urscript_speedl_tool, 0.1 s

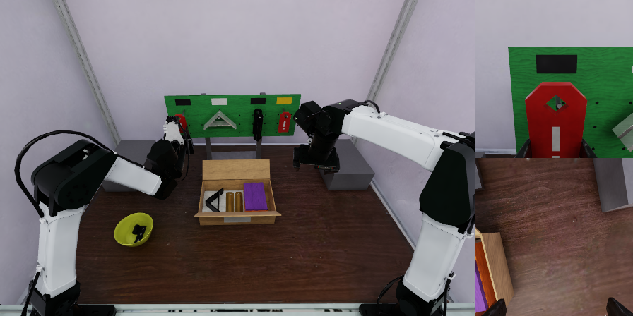R 237 478 525, 6 95 30, 99 -1 -17, 84. L -200 419 675, -2 -22 97, 100 0 2, 39. Camera 664, 0 63 77, 100 0 0

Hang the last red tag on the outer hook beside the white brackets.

speedl(in_tool([0.000, 0.000, 0.000, 0.00, 0.00, 0.00]), a=5) # right
rq_move(30) # right
speedl(in_tool([-0.014, 0.007, 0.018, -0.02, -0.01, 0.01]), a=5) # left
rq_move(255) # left
